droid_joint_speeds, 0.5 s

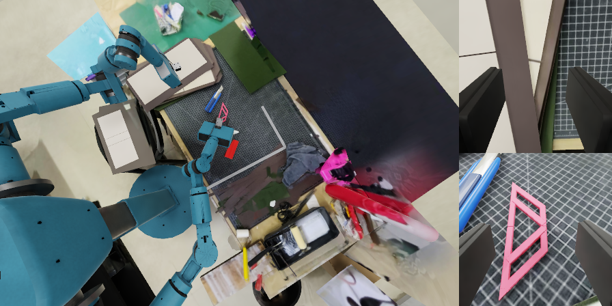R joints 160 -108 -4 48 39 -36 -134, 643 150 52, 57 54 -62, 68 -73 0, 53. L joints -136 -75 122 -102 -35 123 -40, 556 401 123, 17 0 -99, -4 -100 0, 39. Camera 541 -86 878, 6 10 -99, 85 -53 0

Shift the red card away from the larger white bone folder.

[0.09, 0.24, 0.37, 0.46, 0.40, -0.99, -0.27, 0.25, 0.00, 0.00, 0.00, 0.00, 0.00, 0.00, 0.00, 0.45]
